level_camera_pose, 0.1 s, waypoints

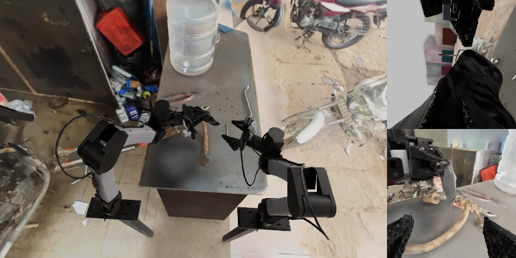R 168 749 465, -83 8 55, 55 1 83, 83. L 62 714 514, 98 2 21, -1 100 -8, 22. Camera 922, 2 85 53, 100 -2 0
R542687366417508555555501583083 L516679378598502521499600492022

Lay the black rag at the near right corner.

R533686371417508556556501583084 L516679378598503521499600492000
